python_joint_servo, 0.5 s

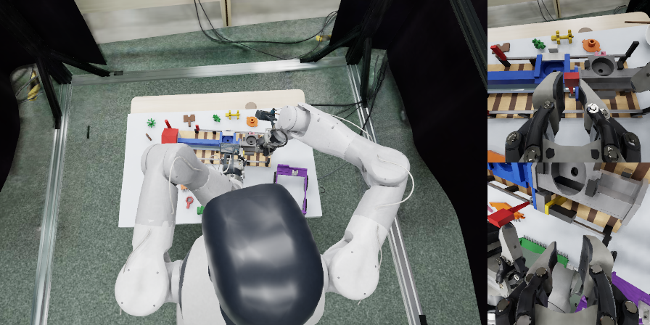R joints 5 -56 -25 -82 50 27 53, 453 -74 115, -4 45 -89, 6 -89 -45, 27. L joints -11 -99 56 -107 -102 29 78, 457 21 127, 93 -11 -35, -11 -99 0, 16. Camera 9 16 1235, 33 -2 -94, -5 -100 0
right.servo_j([0.094, -0.973, -0.432, -1.428, 0.864, 0.466, 0.924])
right.gripper.move(0.027)
left.servo_j([-0.184, -1.725, 0.980, -1.873, -1.772, 0.507, 1.370])
left.gripper.move(0.016)

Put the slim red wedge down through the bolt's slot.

right.gripper.move(0.028)
left.servo_j([-0.178, -1.720, 0.982, -1.873, -1.756, 0.500, 1.363])
left.gripper.move(0.000)
